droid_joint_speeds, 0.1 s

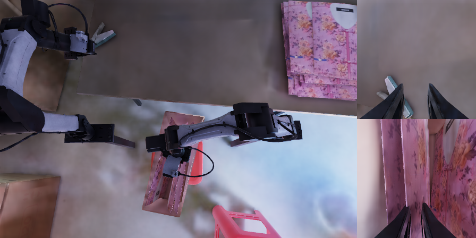R joints 97 130 95 -54 -24 -68, -121 14 1, -40 -5 -91, 22 96 -15, 16. L joints 5 81 69 -63 35 101, 294 327 185, 26 -55 -79, -93 9 -36, 31. Camera -119 -8 849, 20 2 -98, -1 -100 -3

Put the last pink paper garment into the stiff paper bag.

[0.00, -0.02, -0.03, 0.04, 0.00, 0.00, 0.83, 0.00, 0.00, 0.00, 0.00, 0.00, 0.00, 0.68]
